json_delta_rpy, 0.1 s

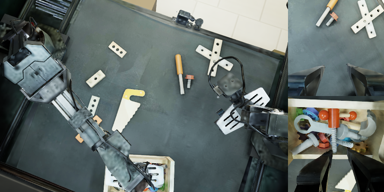R 262 30 107, 9 3 -100, 35 -94 0, 24. L -16 223 128, -26 -19 -95, -84 52 13, 42. Camera 153 18 779, -17 -7 -98, -35 94 0

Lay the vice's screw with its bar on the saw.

{"right": {"position": {"x": -0.3, "y": -0.3, "z": 0.7}, "rotation": {"roll": 0.2, "pitch": -0.1, "yaw": 0.1}}, "left": {"position": {"x": 10.3, "y": 3.6, "z": 5.4}, "rotation": {"roll": 1.0, "pitch": -0.5, "yaw": 3.7}, "grip": 0.71}}
